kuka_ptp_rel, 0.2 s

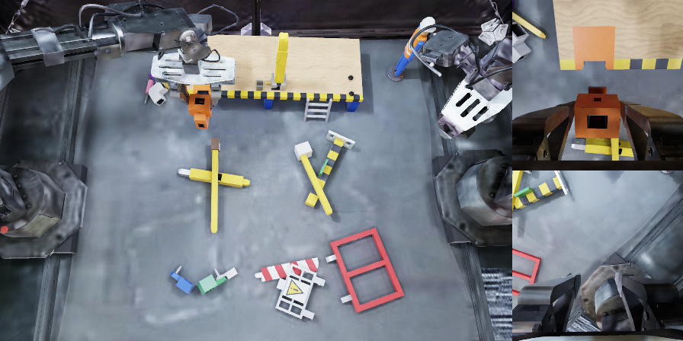R joints -33 -37 37 0 89 19, 87 -325 212, 0 0 -100, 63 -78 0, 39. L joints 32 14 10 -1 65 -55, 205 122 95, 0 -1 -100, -7 -100 1, 43. Camera -177 20 787, 31 -1 -95, -3 -100 0

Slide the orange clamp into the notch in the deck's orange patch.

R: GRIP(39.2)
L: PTP_REL {A1 0.30, A2 0.71, A3 -0.65, A4 0.37, A5 0.06, A6 0.05}
L: GRIP(0.0)
